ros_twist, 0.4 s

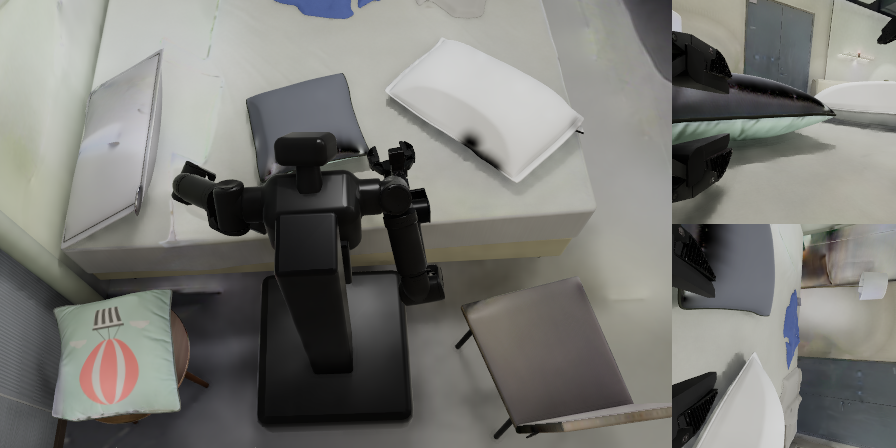R 381 -234 215, 96 13 -24, 14 -99 2, 82. L 355 66 83, 87 -47 -13, -16 -3 -99, 49. Camera -817 -131 1953, 46 4 -89, -3 -100 -6

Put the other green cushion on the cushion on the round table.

right_twist: {linear: {x: 0.000, y: 0.000, z: 0.000}, angular: {x: 0.00, y: 0.00, z: 0.00}}
right_gripper: {position: 0.082}
left_twist: {linear: {x: 0.087, y: -0.038, z: -0.031}, angular: {x: 0.00, y: 0.01, z: 0.00}}
left_gripper: {position: 0.050}
